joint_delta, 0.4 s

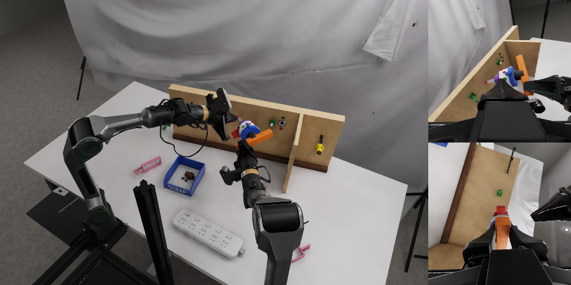R joints 20 103 -48 1 -47 -107, 401 -2 230, 81 59 -4, -13 25 96, 26. L joints -32 92 -80 14 25 7, 418 54 316, 78 -37 -50, -58 -74 -34, 0. Camera -314 -331 1018, 60 38 -70, 53 -85 0

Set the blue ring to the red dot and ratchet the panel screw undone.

R503505492499483485474 L500501500500501500500
